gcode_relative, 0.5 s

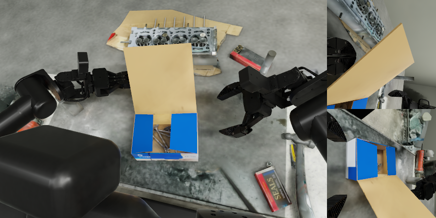R 374 -185 152, -14 73 -67, 98 18 0, 105. L 478 100 146, 45 -83 -33, -88 -47 1, 0. Camera 38 -198 855, 42 23 -88, 22 -96 -14

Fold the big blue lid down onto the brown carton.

T2 G91 G1 X-45.3 Y-10.1 Z56.2 A0.9 B0.5 C-9.9 S0.0
